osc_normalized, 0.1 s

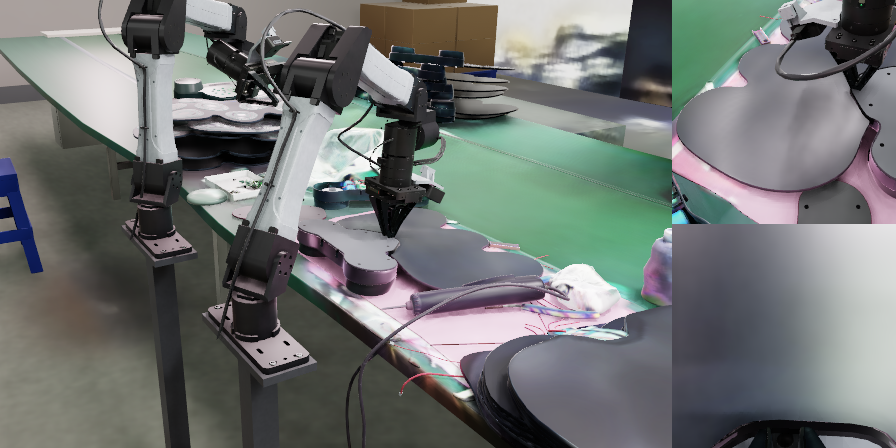R 348 -52 52, -9 2 -100, 4 -100 -2, 10. L 299 250 250, 45 -80 -41, -87 -50 1, 98. Camera -371 -1055 526, 48 80 -35, 86 -52 0

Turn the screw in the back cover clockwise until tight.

[-0.002, 0.001, 0.015, 0.000, 0.000, 0.000, 0.20, 0.000, 0.000, 0.000, 0.000, 0.000, 0.000, -1.00]
